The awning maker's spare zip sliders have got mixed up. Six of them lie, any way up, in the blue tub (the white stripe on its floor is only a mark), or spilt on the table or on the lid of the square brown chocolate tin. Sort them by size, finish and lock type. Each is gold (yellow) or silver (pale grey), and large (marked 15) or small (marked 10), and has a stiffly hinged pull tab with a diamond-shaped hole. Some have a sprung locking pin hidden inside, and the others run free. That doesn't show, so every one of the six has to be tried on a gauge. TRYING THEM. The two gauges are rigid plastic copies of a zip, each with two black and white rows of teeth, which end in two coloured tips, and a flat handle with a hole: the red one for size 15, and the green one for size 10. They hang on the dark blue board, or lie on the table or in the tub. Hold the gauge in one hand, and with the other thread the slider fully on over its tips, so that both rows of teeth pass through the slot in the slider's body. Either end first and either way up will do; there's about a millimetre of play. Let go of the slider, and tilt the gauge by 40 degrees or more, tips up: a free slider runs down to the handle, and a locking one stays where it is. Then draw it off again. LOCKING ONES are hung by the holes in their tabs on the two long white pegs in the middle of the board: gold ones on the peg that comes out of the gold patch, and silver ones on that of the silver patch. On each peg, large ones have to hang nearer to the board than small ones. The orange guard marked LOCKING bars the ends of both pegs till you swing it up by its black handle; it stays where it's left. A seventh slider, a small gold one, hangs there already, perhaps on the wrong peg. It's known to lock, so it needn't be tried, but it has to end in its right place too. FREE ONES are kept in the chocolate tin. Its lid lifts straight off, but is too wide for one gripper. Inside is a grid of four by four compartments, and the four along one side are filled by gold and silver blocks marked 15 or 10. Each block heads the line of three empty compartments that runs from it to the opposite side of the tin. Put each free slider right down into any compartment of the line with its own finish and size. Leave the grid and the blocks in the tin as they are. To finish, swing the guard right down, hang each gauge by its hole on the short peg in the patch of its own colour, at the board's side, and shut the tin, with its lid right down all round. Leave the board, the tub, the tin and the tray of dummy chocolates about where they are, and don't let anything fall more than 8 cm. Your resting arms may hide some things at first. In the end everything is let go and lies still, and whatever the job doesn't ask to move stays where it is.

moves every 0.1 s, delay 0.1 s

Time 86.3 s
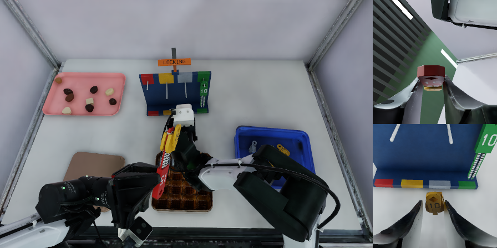C560 R500657349495512599600495506023 L493594276592464486536569563025

R500470520509498505490
R495475517507497504490
R492478516506498504490
R492482516505498503490
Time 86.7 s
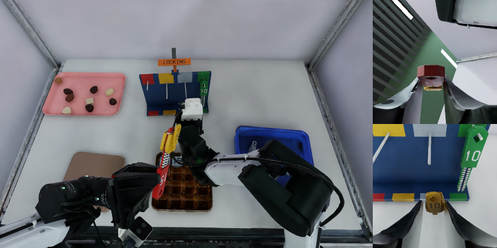C560 R504653354495507600600498505023 L493594276592464486536569563025

R493487515504498502490
R494489514503498501490
R495488513503498501490
R494487512504499502490
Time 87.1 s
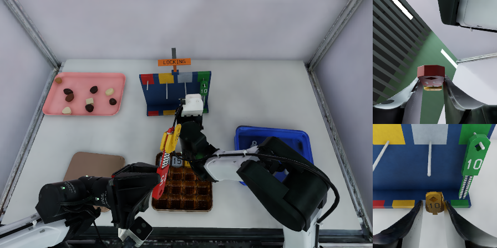C560 R503653357495505600600498505023 L493594276592464486536569563025

R494487509504499502490
R493488507503499501490
R494487505503499501490
R494486505503499502490
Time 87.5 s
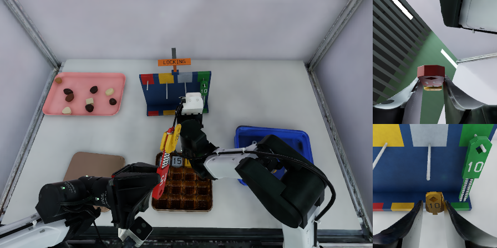C560 R503653359495505600600498505023 L493594276592464486536569563025

R494486505503499502490
R494486505503499502490
R495488504503499501490
R497492502
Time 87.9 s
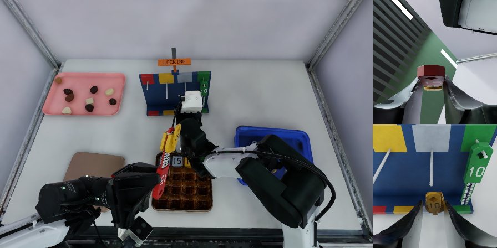C560 R502651360494504600600499506023 L493594276592464486536569563025

R499496500
R500497500
R500498500
R500498500
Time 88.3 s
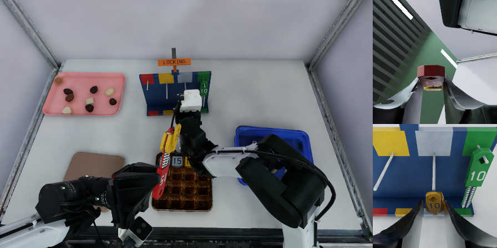C560 R502650360494503600600499506023 L493594276592464486536569563025

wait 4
R500499502
R501499504
R501499504
R500500503
R500501502
